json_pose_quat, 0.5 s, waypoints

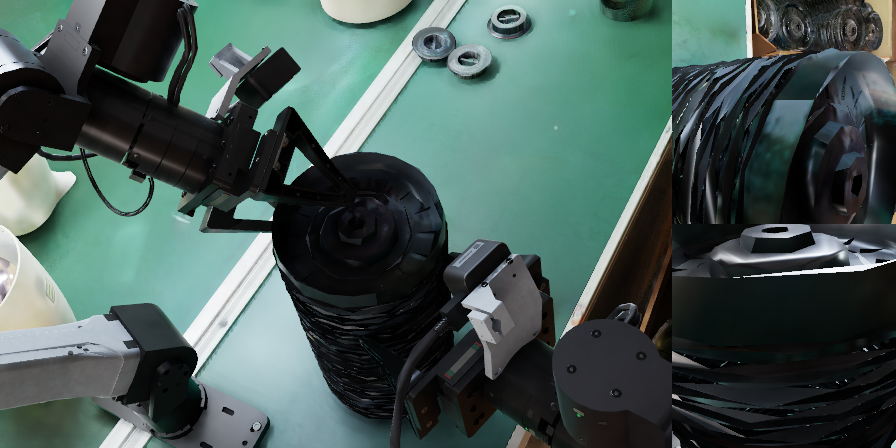R 122 150 190, 27 96 -10, 96 -28 -6, 98. L 144 247 252, 27 -68 -68, -3 -71 70, 98. Camera -114 -41 706, 43 45 -78, 48 -85 -22
{"right": {"position": [0.122, 0.150, 0.190], "rotation": [0.419, -0.604, -0.429, -0.525], "gripper": 0.098}, "left": {"position": [0.144, 0.247, 0.252], "rotation": [0.379, 0.915, 0.041, 0.133], "gripper": 0.098}}

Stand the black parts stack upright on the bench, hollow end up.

{"right": {"position": [0.111, 0.151, 0.198], "rotation": [0.409, -0.581, -0.442, -0.547]}, "left": {"position": [0.134, 0.243, 0.248], "rotation": [0.385, 0.916, 0.026, 0.108]}}
